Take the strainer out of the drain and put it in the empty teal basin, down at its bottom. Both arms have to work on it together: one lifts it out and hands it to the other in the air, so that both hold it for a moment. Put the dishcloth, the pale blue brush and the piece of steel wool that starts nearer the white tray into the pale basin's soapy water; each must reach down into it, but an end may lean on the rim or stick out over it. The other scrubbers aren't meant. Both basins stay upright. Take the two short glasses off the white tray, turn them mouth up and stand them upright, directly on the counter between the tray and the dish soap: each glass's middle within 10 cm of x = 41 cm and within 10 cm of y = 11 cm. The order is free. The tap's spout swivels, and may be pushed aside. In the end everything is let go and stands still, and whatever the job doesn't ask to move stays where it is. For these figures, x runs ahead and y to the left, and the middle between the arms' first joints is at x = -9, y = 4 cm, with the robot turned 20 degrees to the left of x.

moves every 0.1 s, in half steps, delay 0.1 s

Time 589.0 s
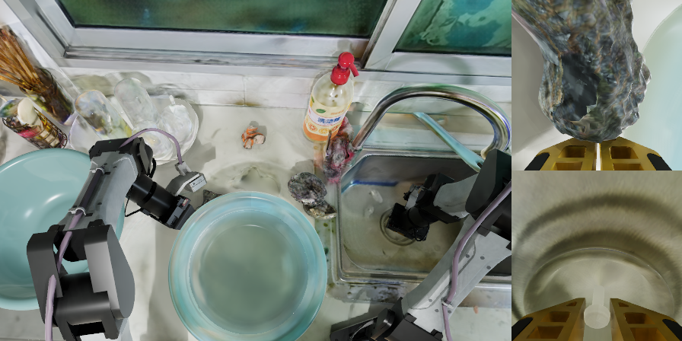C569 R604736298499600499589501454015 L469681290561575474565434461000

L528516535502486494500
L526514524497490497500
L521514514494494498500
L516516508
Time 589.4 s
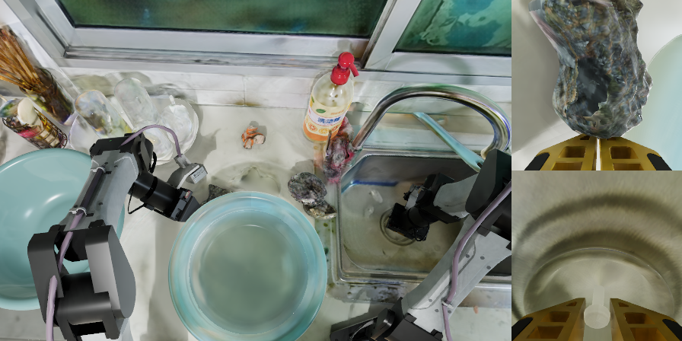C569 R604736298499600499589501454015 L471680294563575479565434462000

L513520505
L513520505
L511520504
L509516503
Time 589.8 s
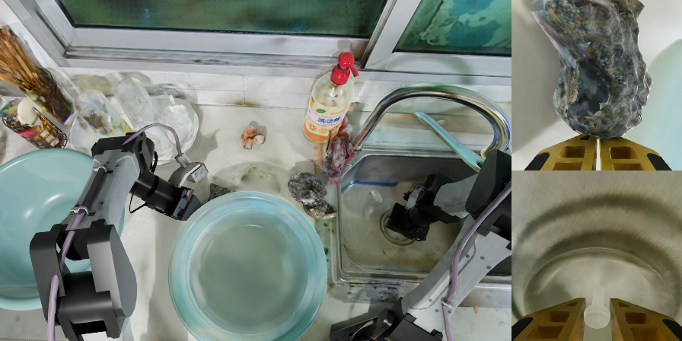C569 R604736298499600499589501454015 L472682294564574479565434464000

L505510504
L502502505
hold
hold
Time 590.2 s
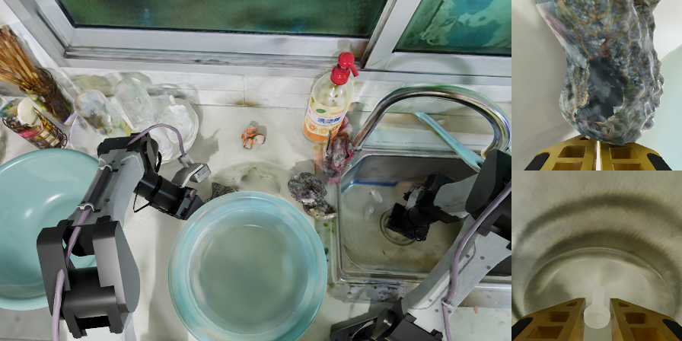C569 R604736298499600499589501454015 L473683294564574478566433465000

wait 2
L511500512503496503500
L519500524505490504500
L527498531504486508500
L531494532502484507500
